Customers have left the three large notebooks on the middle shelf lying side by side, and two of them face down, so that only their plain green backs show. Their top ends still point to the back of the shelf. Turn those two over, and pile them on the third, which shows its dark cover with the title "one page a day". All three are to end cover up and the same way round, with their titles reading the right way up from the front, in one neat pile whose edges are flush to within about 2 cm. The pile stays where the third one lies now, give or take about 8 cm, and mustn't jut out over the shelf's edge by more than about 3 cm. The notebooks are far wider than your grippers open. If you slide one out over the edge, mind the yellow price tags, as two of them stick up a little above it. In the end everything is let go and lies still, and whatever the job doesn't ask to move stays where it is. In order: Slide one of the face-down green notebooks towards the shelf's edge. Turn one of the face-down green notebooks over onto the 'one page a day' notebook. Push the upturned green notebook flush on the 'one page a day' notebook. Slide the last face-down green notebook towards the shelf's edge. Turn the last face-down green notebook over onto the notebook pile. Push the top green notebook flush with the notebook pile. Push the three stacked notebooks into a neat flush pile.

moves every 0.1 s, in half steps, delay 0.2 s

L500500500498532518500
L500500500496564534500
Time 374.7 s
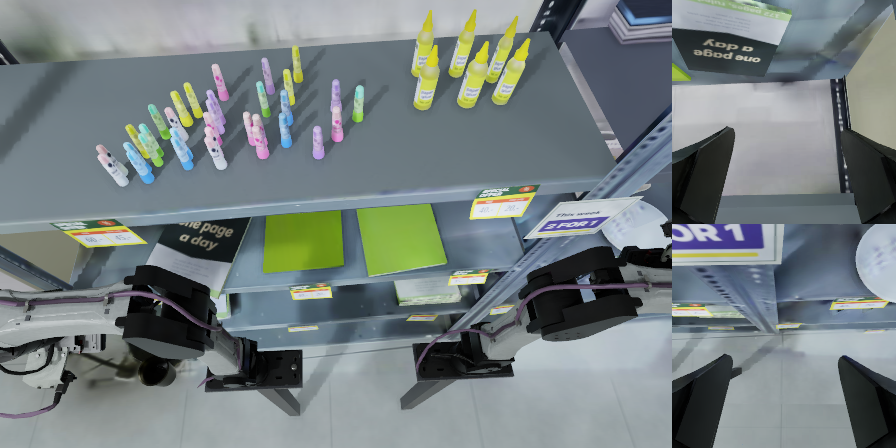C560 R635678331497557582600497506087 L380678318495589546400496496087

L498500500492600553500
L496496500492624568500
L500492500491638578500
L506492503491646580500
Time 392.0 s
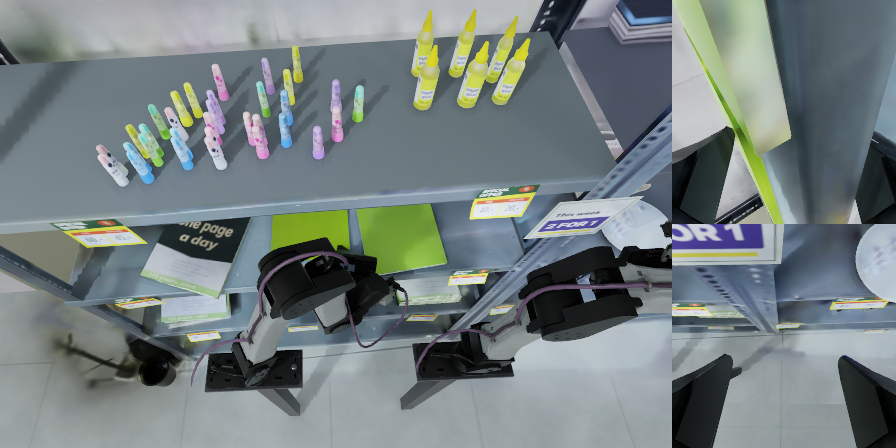C560 R635678331497557582600497506087 L501739363511551586492586450088

L499496506504496496500
L497496506504496496500
L499494506504496496500
L499494506
L500494504
L500494504
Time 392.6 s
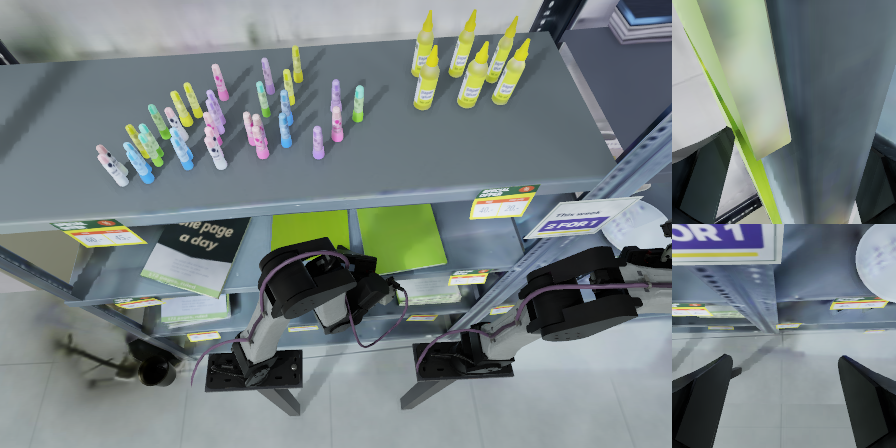C560 R635678331497557582600497506087 L501739363511550586492586450088

L500494502
L500494502
L500496502
hold
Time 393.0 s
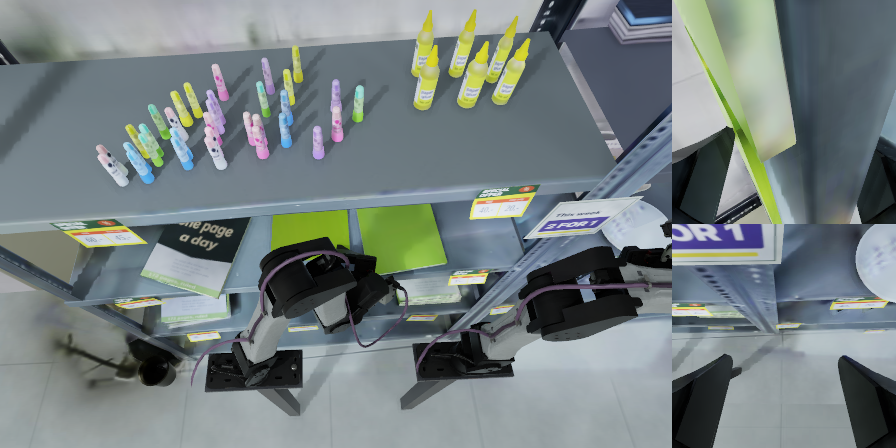C560 R635678331497557582600497506087 L500739364510550586493587451088

hold
hold
hold
L498514496496502502500
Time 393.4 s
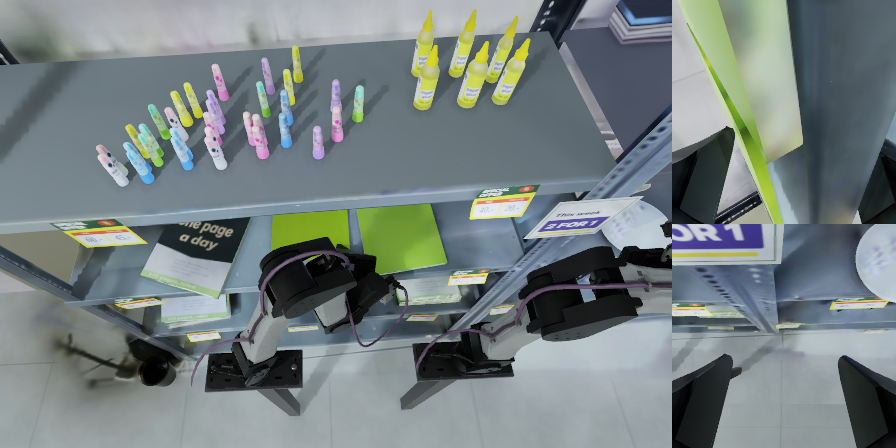C560 R635678331497557582600497506087 L500739364510549587494587451088

L497528492494504503500
L490550479483508510500
L482568466472512515500
L472588449460516520500
L461606433449518526500
L455608416449512524500
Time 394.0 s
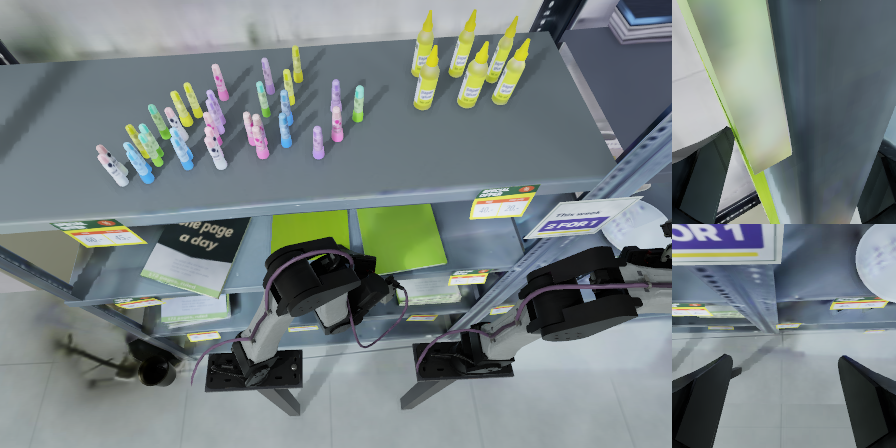C560 R635678331497557582600497506087 L500739364509548587494588452088

L449608400449504524500
L444608403449502524500
L444606405449506528500
L445606415447510528500
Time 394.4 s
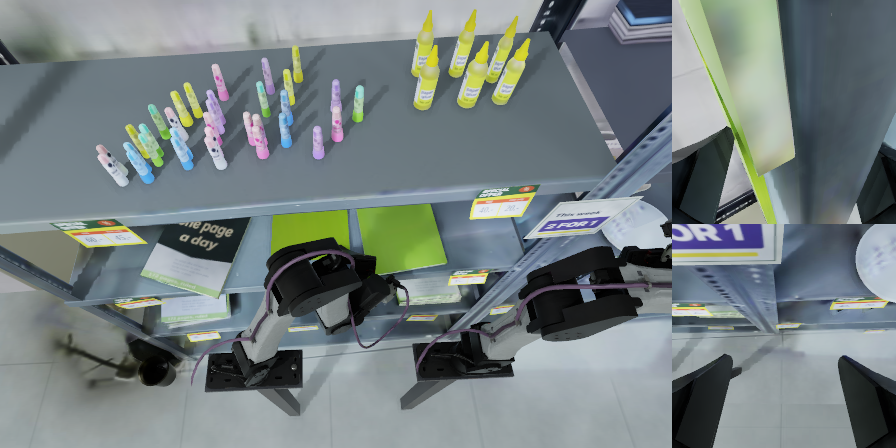C560 R635678331497557582600497506087 L501739363508547588497588453088

L450604408447510528500
L450604408447510528500
L450604410447512528500
L452602406447510524500
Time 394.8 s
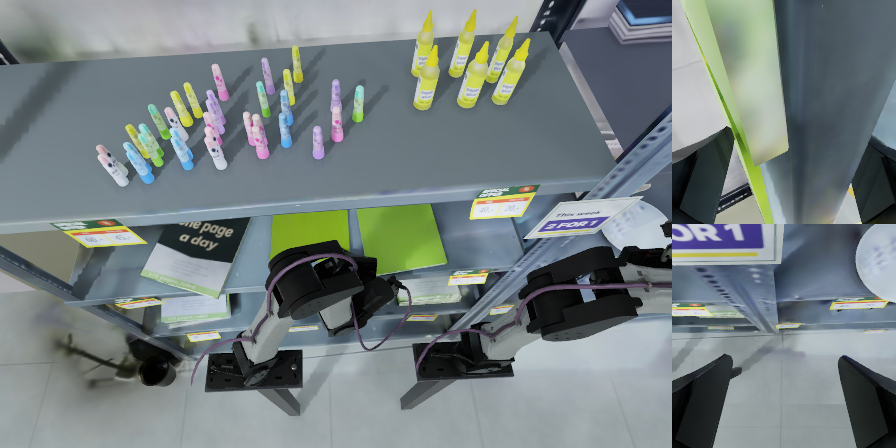C560 R635678331497557582600497506087 L501739362506546588499589454088

L454602408447512524500
L455600400447508522500
L459600395445506520500
L459600401445508520500
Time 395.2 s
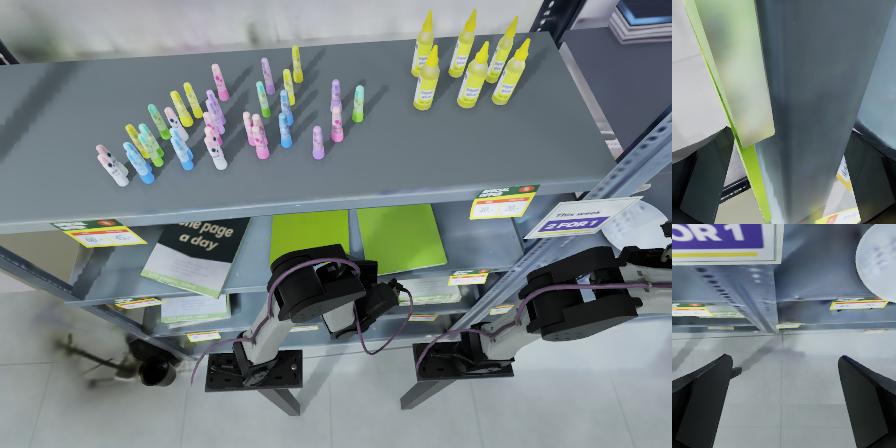C560 R635678331497557582600497506087 L501739360504546589500589454088

L457600399443506520500
L459598395444504516500
L461598401442506516500
L461598399442504514500
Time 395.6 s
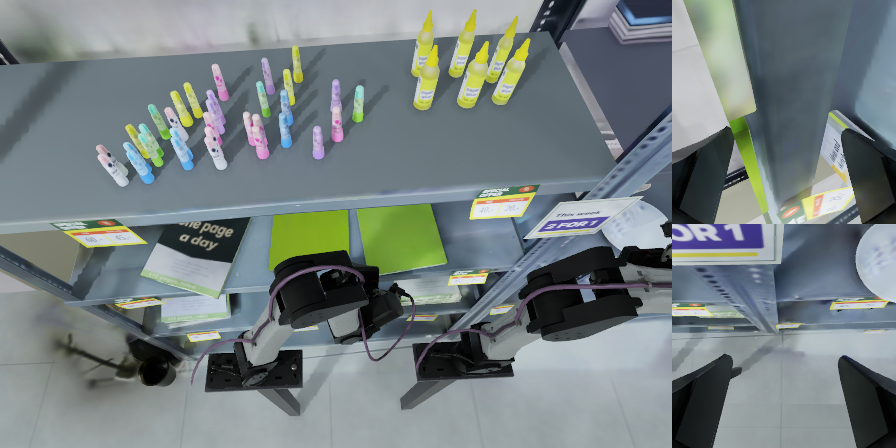C560 R635678331497557582600497506087 L501740356500544590502590456088

L465596398441500509500
L468596390441498505500
L468594388441494504500
L467596400441496504500
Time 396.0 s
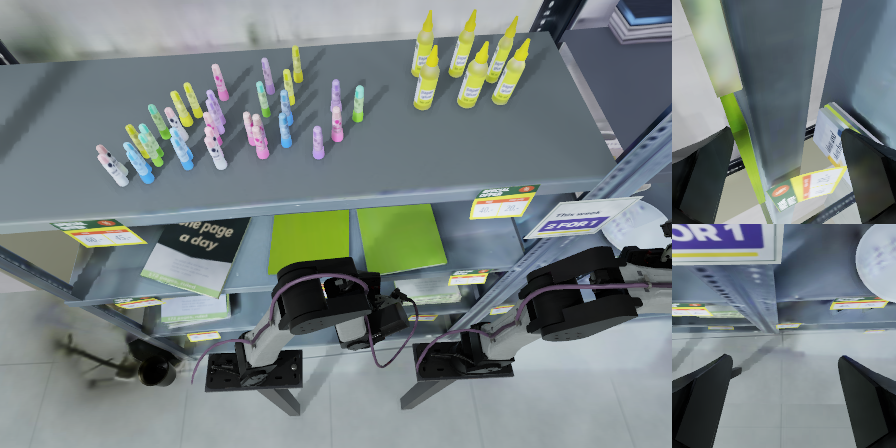C560 R635678331497557582600497506087 L501740351496543590503590457088

L476594411441500504500
L483594418441502502500
L487594420441504502500
L493594423444506500500
